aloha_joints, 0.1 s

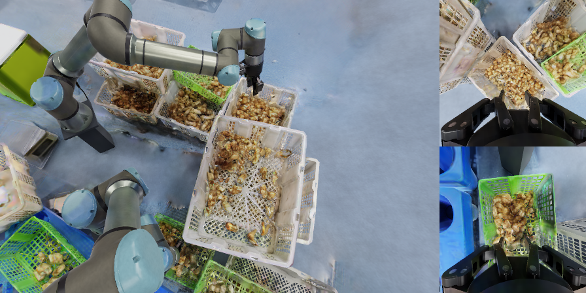R joints 5 -50 156 -197 -90 -27, 154 -502 158, 0 0 -100, 84 54 0, 55. L joints 63 -39 54 -110 -97 -24, 788 -34 391, 3 -14 -99, 5 99 -14, 53. Camera 348 -548 1290, 18 34 -92, 89 -46 0
[1.102, -0.684, 0.937, -1.922, -1.688, -0.416, 0.60, 0.085, -0.867, 2.720, -3.438, -1.578, -0.479, 0.62]

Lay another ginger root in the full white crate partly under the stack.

[1.041, -0.743, 0.926, -1.851, -1.675, -0.463, 0.58, 0.085, -0.867, 2.720, -3.438, -1.578, -0.479, 0.62]
